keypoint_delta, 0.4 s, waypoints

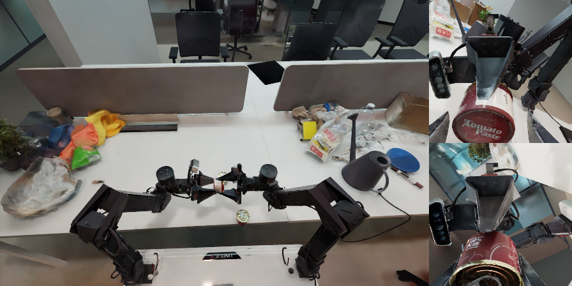R 23 655 347, -100 1 -5, 3 85 -52, 52. L 6 656 347, 100 1 4, 4 -51 -86, 71. Camera 835, 1 76 65, 100 -1 0

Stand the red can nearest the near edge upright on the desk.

R501499501501537477498466520 L510501502499517537502478468
